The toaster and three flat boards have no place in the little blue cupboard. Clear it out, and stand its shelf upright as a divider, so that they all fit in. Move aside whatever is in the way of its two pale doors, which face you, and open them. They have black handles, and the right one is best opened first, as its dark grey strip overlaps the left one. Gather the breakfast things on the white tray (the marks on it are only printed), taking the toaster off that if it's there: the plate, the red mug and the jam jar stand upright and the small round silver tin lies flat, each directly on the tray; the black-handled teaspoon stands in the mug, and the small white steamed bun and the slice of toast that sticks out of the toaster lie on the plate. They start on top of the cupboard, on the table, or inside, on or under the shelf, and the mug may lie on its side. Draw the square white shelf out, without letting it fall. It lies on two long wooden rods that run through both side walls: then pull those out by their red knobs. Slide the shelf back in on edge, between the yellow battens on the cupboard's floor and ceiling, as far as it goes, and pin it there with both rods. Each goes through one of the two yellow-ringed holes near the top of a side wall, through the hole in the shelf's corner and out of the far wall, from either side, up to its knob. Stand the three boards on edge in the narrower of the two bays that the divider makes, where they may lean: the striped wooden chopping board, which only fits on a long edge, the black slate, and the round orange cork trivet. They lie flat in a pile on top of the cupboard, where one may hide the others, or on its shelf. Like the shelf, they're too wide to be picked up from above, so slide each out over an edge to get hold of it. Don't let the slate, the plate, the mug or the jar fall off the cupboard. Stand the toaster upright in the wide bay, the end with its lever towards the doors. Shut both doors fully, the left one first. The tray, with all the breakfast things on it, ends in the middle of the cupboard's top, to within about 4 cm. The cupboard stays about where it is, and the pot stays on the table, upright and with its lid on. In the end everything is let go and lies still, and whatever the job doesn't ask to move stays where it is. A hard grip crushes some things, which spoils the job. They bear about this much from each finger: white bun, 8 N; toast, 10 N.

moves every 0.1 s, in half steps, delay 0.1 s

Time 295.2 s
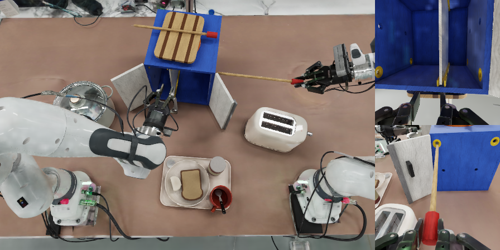C570 R610696369421561511514500599022e644590263 L482692363528500596404499528030e398594282

hold
hold
hold
R496500500
R494500502
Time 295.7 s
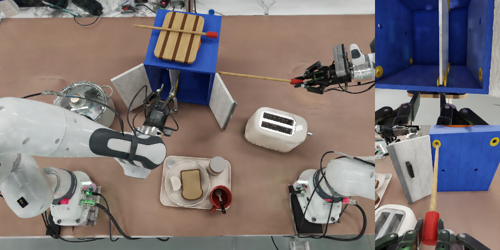C570 R609696369421561511514500599022e644590263 L482692363528500596404500528030e398594282

hold
hold
hold
hold
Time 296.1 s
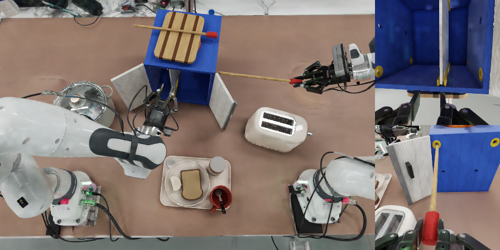C570 R608696370421561511514500599022e644590263 L482692363528500596404500528030e398594282

hold
R498500500
R494500500
R490500500
R488500502
R486500502
R486500502
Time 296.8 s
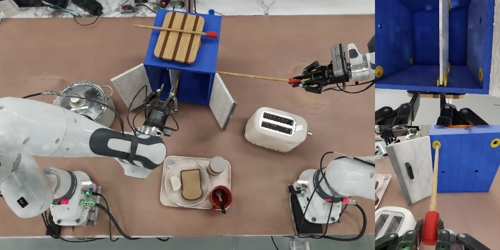C570 R607696370421561511514500599022e644590263 L482692363528500596404500528030e398594282

R486500502
R486502502
R492502500
R496502500
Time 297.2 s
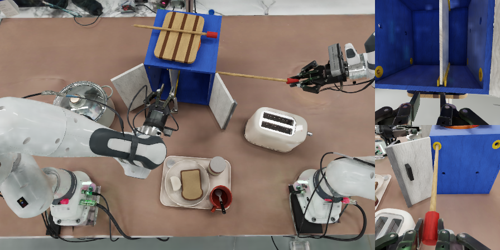C570 R605696370421561511514500599022e644590263 L482692363528500596404500528030e398594282

hold
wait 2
R486500504
R470500506
R458500506
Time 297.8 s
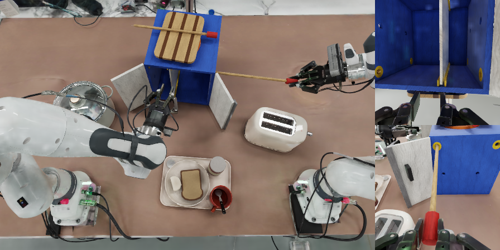C570 R603697370421560511514499599022e644590263 L482692363528500596404500528030e398594282

R452500507
R452500505
R452500507
R452500507
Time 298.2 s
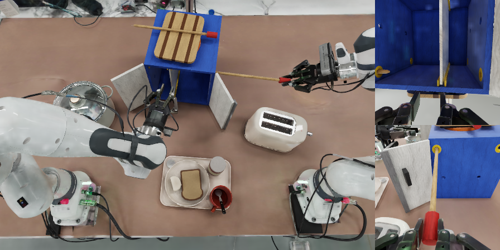C570 R596696371421561512514499599022e643590264 L482692363528500596404500528030e398594282

R452500507
R452502507
R452502509
R452502509
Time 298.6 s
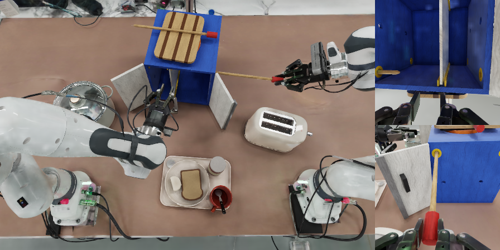C570 R589696372421561512514499599022e643590264 L482692363528500596404500528030e398594282

R450504511
R450504513
R448504515
R446506517
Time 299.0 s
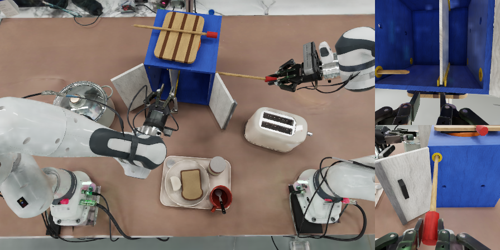C570 R582696372422561513515498599022e642590264 L482692363528500596404500528030e398594282

R444506519
R444506521
R448506521
R456506521
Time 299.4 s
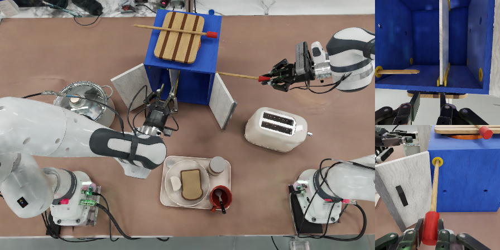C570 R575696372422561513515498599022e641590265 L482692363528500596404500528030e398594282

R466506520
R470506520
R472506520
R470506520
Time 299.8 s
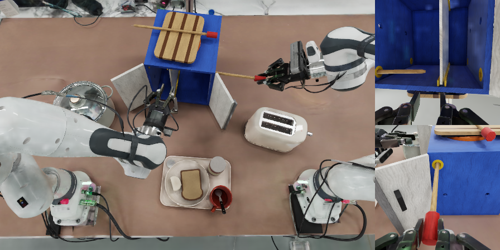C570 R572696373422561513515498599022e641590267 L482692363528500596404500528030e398594282

R468506520
R466506520
R472506520
R478506518
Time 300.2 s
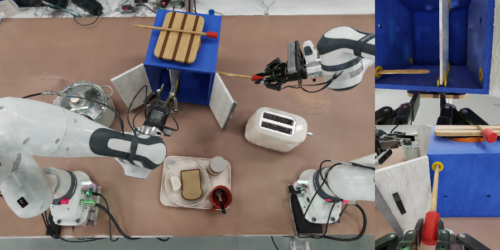C570 R570696373422561513515498599022e640590268 L482692363528500596404500528030e398594282

R482506518
R484506516
R486506516
R486506516
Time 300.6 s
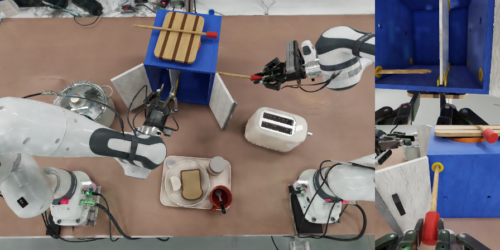C570 R569696373422561513515498599022e640590269 L482692363528500596404500528030e398594282

R488506516
R490506512
R496504508
R500502504
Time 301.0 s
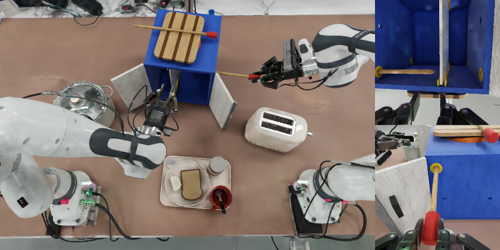C570 R567697375421561511514500599022e639589272 L482692363528500596404500528030e398594282

hold
R504496500
R506496498
R506496498
R506496498
R506496498
R506496498
R506496498
R506496498
R506496498
R506496498
R506496498
R502498500
R498500500
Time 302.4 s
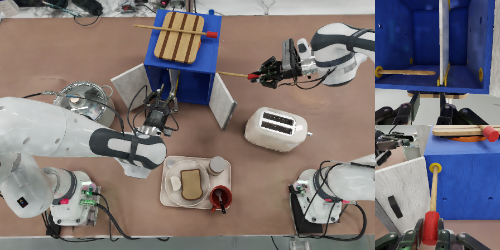C570 R567697375421561511514500599022e639589273 L483692363528500596404499528030e398594282

R492502502500498500490
R488504504
R488504504
R488504504
R488504504
R488504504
R488504504
R488504504
R488504504
R490504504
R492504502
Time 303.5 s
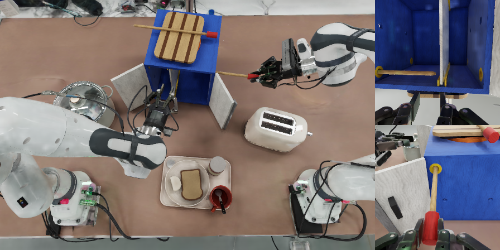C570 R566697375421561510513500599022e639589273 L483692363528500596404499528030e398594282

R496504502
hold
hold
hold
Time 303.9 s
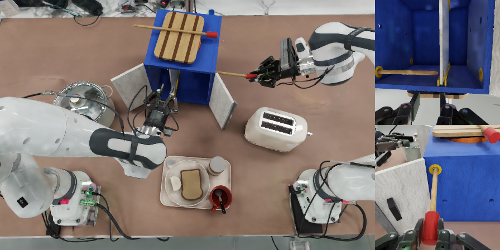C570 R565697376421561510513501599022e638589274 L483692363528500596404499528030e398594282

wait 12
R498502498
R492502500
R488502500
R484502502
R482500502
R480500504
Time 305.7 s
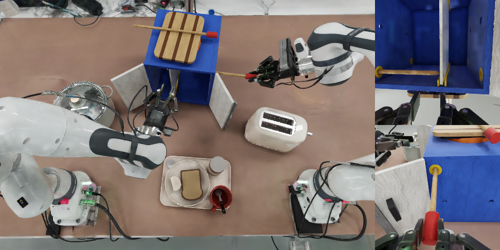C570 R564697376421561510513500599022e638589274 L483692363528500596404499528030e398594282

R476500504
R474500506
R472500506
R472500506
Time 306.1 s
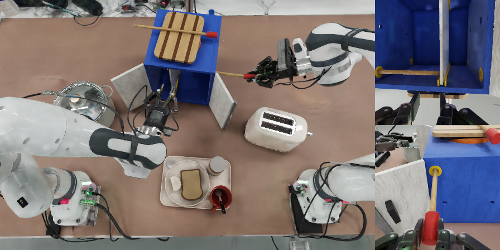C570 R563697376421561511513500599022e638589275 L483692363528500596404499528030e398594282

R470498508
R470498508
R470498508
R470498506
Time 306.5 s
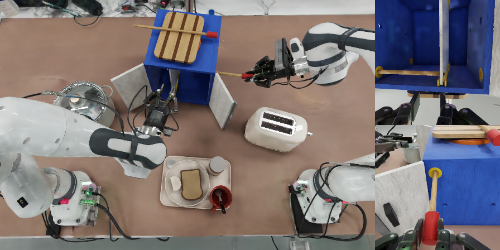C570 R560697376421561510513500599022e637589276 L483692363528500596404499528030e398594282

R470498506
R470498506
R476496506
R480496506
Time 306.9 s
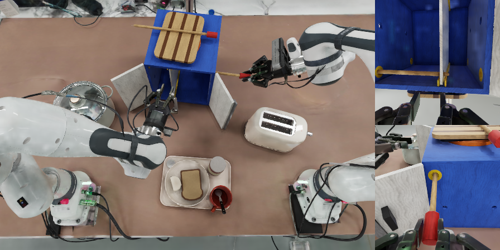C570 R558698377421561511513499599022e637589277 L483692363528500596404499528030e398594282

R484496504
R484496504
R486496504
R486496504
R488496504
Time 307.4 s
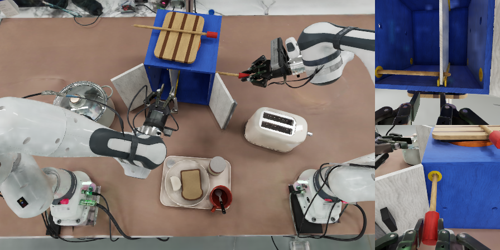C570 R557697377421561510512499599022e637589278 L483692363528500596404499528030e398594282

R492498502
R496498502
hold
R504498502
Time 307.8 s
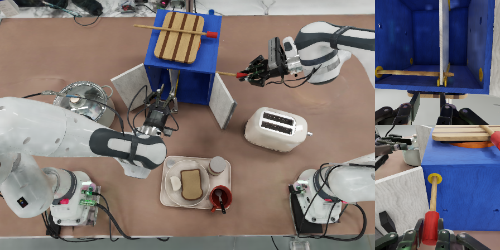C570 R555697377421561510513500599022e636589278 L483692363528500596404499528030e398594282

R504498500
R504498500
R504498500
R504498500
R504498500
R504498500
R492498502
R480496502
R468496504
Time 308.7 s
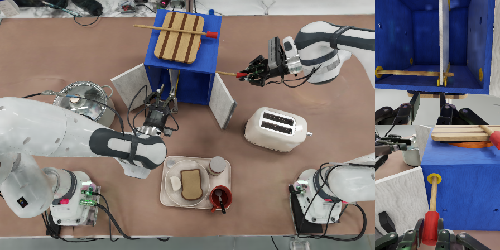C570 R555697377421561510513501599022e636590279 L483692363528500596404499528030e398594282

R456496505
R452498507
R452498507
R456498505
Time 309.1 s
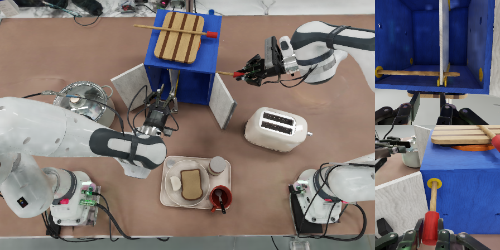C570 R551697378421561510513501599022e635590279 L483692363528500596404499528030e398594282

R466500504
R470500504
R470500504
R468500504
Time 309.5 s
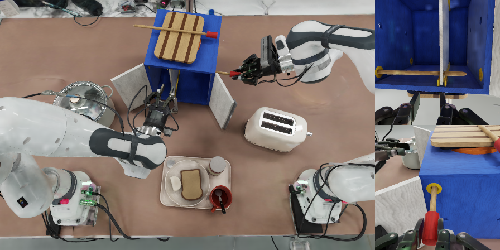C570 R548697378421561510513501599022e634590281 L483692363528500596404499528030e398594282

R464498504502502500490
R468498502
R474498502
R480498502
